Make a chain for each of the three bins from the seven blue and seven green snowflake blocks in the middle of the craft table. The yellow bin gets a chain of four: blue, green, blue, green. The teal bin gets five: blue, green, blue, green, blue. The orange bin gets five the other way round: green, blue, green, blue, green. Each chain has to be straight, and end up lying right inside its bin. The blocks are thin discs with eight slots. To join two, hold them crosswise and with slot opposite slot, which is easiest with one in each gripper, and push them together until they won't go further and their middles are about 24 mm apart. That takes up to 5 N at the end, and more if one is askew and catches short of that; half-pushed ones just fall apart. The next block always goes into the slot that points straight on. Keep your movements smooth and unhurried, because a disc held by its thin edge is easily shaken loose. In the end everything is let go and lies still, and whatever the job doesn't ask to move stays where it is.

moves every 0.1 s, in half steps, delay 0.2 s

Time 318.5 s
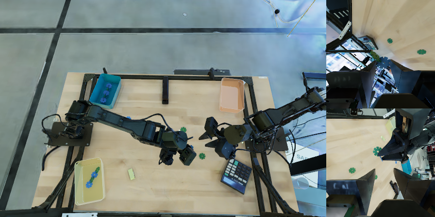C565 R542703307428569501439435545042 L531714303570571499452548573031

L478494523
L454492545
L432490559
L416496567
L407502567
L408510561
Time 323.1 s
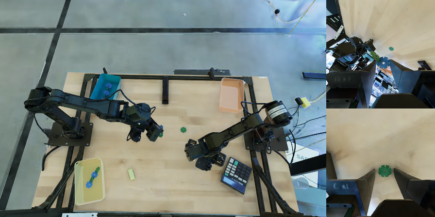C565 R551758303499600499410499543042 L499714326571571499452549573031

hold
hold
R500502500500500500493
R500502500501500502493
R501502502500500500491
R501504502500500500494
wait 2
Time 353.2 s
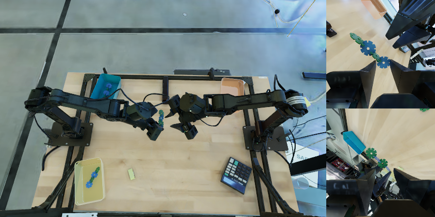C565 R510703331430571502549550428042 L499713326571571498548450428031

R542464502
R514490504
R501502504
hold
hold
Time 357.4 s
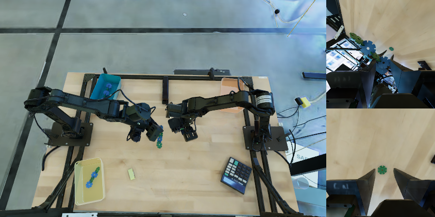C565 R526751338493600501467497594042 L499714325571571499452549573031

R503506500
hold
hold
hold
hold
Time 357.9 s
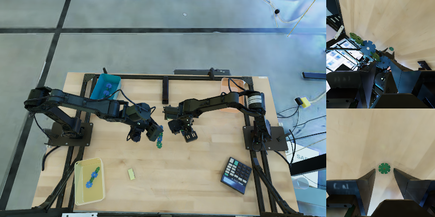C565 R528754338498600500468499595042 L499714325571571499452549573031

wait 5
R500502500
R500506500
R500508500
R500510500
R501512502
R500510500
R500510500
R503514500
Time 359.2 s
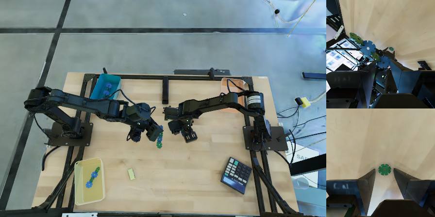C565 R528756338498600500468499595042 L499714325571571499452549573031

R500510500
R500506500
R501504502
R503504500500500500489
R500504500500500500489
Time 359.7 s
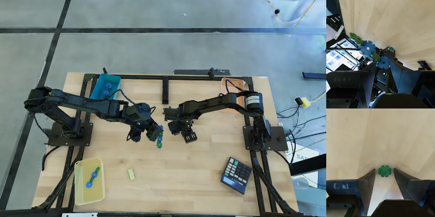C565 R528758339498600500468499595042 L499714325571571499452549573031

R501502502499500498493
R504500502
hold
hold
R500502500502500499493
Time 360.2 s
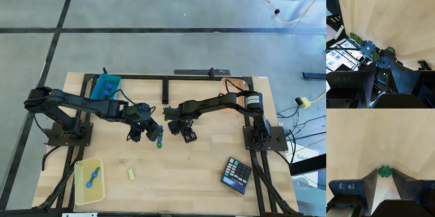C565 R528758339498600500468499595032 L499714325571571499452549573031

R500502500502500499493
R503502500500500500494
R503502500500500500505
hold
hold
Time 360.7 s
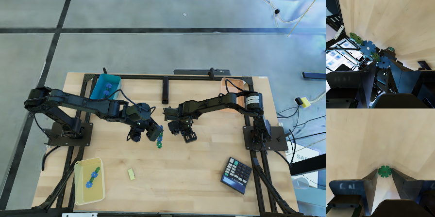C565 R528758339498600500468499595032 L499714326571571499452549573031

hold
hold
R500500500
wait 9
R500492500
R500486500
R492478499503494513500
R482470499507486528500
R468456498509482534500
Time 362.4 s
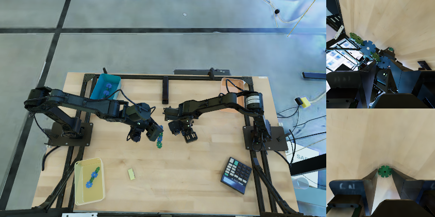C565 R528756339497600501468498595032 L499714326571571499452549573031

R459442497509482531500
R452432495511482532500
R452430497511482532500
R452428497508482532500
R452428495508482532500
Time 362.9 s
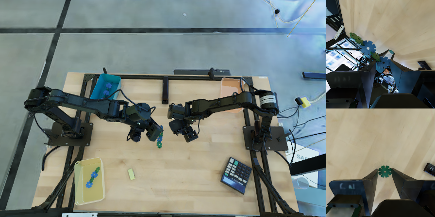C565 R518743338469595506456480587032 L499714326571571499452549573031

R451426496509482534500
R451426496509482534500
R453426496509482534500
R453426496509484534500
R456434497508484532500
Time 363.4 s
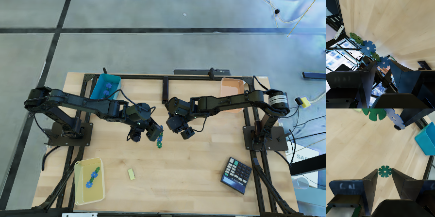C565 R507726337443582505451461578032 L499714326571571499452549573031

R461438496508482532500
R473454498506488521500
R483468498503496507500
R492482496
R497492493
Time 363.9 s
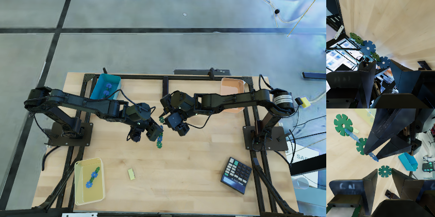C565 R499714336428570502451448570032 L499714326571571499452549573031

R499498493
R499498496
R499496496
R498494494
R499494496
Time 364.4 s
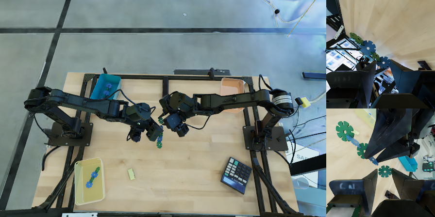C565 R498714335428570502451448570032 L499714326571571499452549573031

R499494496
R499494498
R500496500
R500496500
hold
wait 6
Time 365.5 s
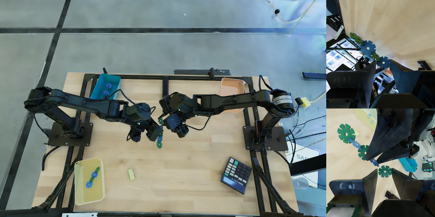C565 R498713334428569502452448570032 L499714326571571499452549573031

R500498497
R499498496
R501498494
R499500493
R501500494
R501500494
R499500493
R501500494
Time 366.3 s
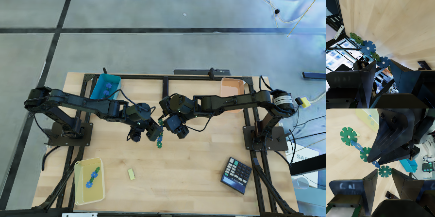C565 R498713332428569502452448570032 L499714326571571499452549573031

R499500493
R499500493
R498500491
R500500490
R499498493
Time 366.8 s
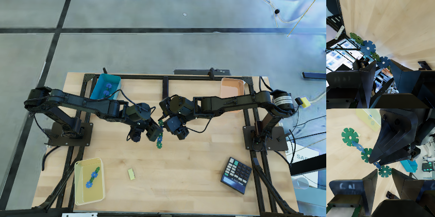C565 R498713331428570503452448570032 L499714325571571498452549573031

R501500494
R499500493
R500498490
R498498488
R498498488
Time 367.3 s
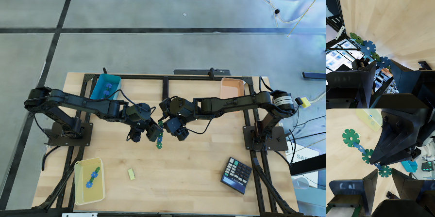C565 R498713330428570504452447570032 L499714325571571498453550573031

R500500487
R500500490
R499500493
R499500493
R499500493
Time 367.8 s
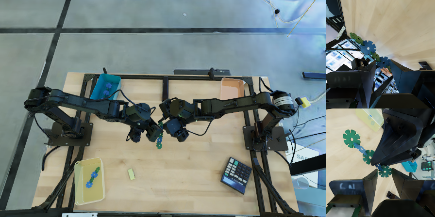C565 R498713330428570504453447570032 L499714325571571497453550573031

R499498493
R499500493
R499500493
R499500493
R499500493
R499500493 L501500494500498500514
R499500493 L500502487500498500512
R499500493 L495496491500500500507
L491490495
L478478497
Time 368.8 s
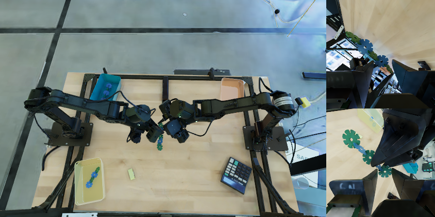C565 R498713328428570502452448570032 L499714324571571499452549572043

L466468496
L453456496
L448452498
L468468498
L490488497
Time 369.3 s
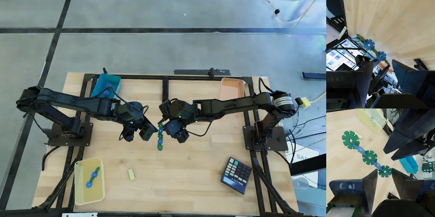C565 R498713328428569502452448570032 L490705324571571499452549573043

hold
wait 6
R503502510502500499500
R513508538505504493500
R527518578512506486500
R546526615517508479500
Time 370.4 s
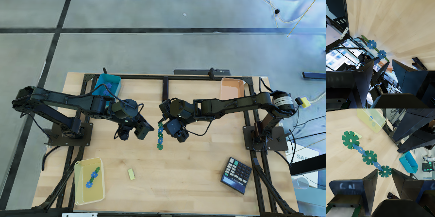C565 R499714331429570504452448570032 L489704324571571499452549573043

R567532641519510472500
R592536657518510465500
R619538661514510460500
R643534657510510458500
R664532641503508456500
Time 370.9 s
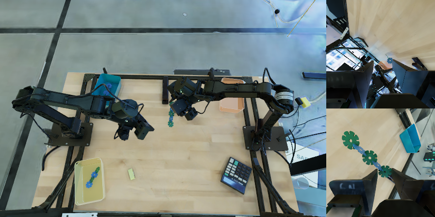C565 R518722366450584520444451567032 L489704324571571499452549573043

R675530619498506456500
R680524594490506459500
R679518567484506464500
R670512543481504469500
R653508521480502475500
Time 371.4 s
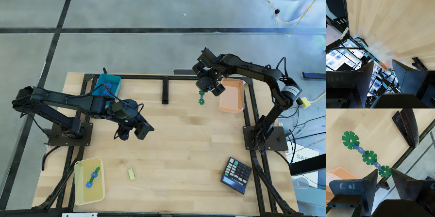C565 R561728395484597518436476573032 L489704324571571499452549573043

R632504505481500482500
R606502495483502488500
R576500493485502491500
R543500493491500495500
R516500498
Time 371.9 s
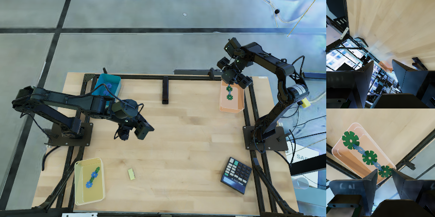C565 R592729397498600502435497576032 L489704324571571499452549573043

hold
hold
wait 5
R498512501499496506500
R497524502500492510500
R494530505502492512500
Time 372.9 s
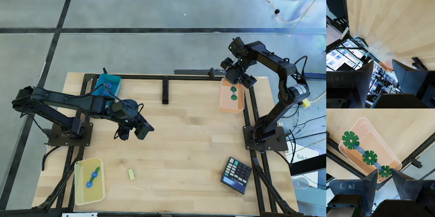C565 R594729396498600500434498576032 L489704324571571499452549573043

R495520504501496507500
R495520504501496507500
R497524505500494510500
R495530507500490510500
R495520504501494507500
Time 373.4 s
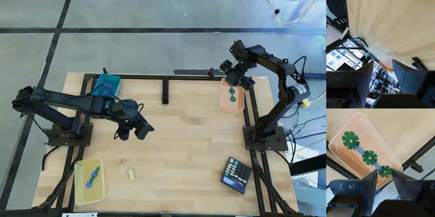C565 R593736397490599501431492572032 L489704324571571499452549573043

R497518502502498512500
R498524501500500516500
R498528501499500518500
R498528501501498517500
R500528500501500517500
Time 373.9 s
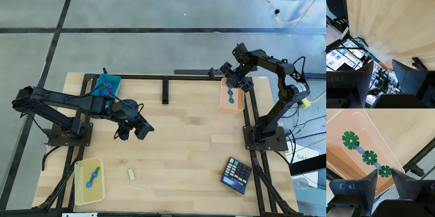C565 R592742398479598500430485570032 L489704324571571499452549573043

R500530500499500518500
R500528500499500511500
R500524500
R497518500
R498514501
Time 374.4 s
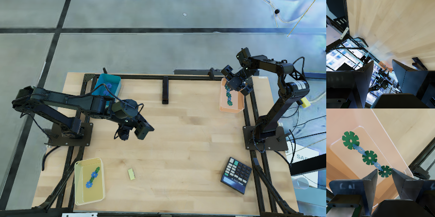C565 R592748398468595500432477570032 L489704324571571499452549573043

R498506501501500502508
R501502502
R500502500500500500514
R500500500500500500508
R500488500
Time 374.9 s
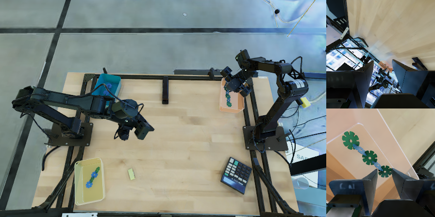C565 R592750398468595500432477570036 L489704324571571499452549573043

R500478503
R501464502500500487500
R500452500501500476500
R501446502502502470500
R503448500500502472500
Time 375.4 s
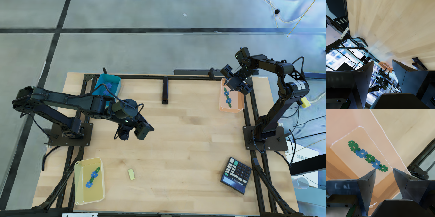C565 R592744398476597500430482569040 L489704324571571499452549573043

R501448502500502472500
R500446500499502470500
R500468500501502482500
R502490499501500494500
hold
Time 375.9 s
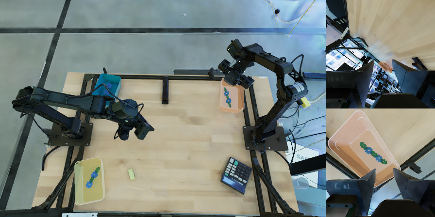C565 R592732397499600500429499570040 L489704324571571499452549573043

hold
hold
hold
hold
hold
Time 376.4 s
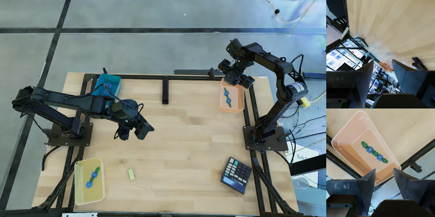C565 R593732398498600500428499570040 L489704324571571499452549573043

hold
hold
hold
hold
hold
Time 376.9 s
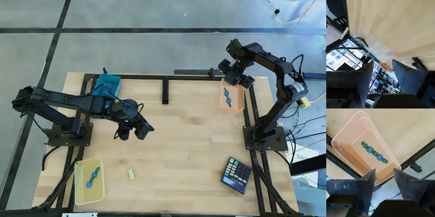C565 R593732398498600500428499570040 L489704324571571499452549573043

hold
hold
hold
hold
hold
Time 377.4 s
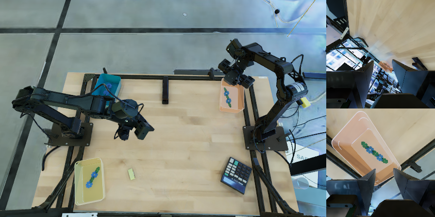C565 R593732398498600500428499570040 L489704324571571499452549573043

done
